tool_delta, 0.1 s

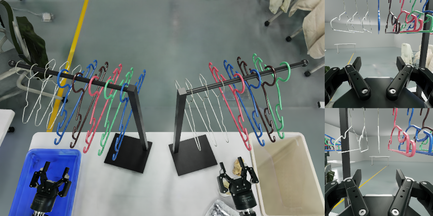R 241 853 240, -26 -22 94, 96 0 27, 69. L -414 889 237, 27 -20 94, 96 0 -27, 79. Camera 1223, -1 88 48, 100 1 0

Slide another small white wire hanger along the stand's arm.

R493500493500499500511 L500500500500500500501
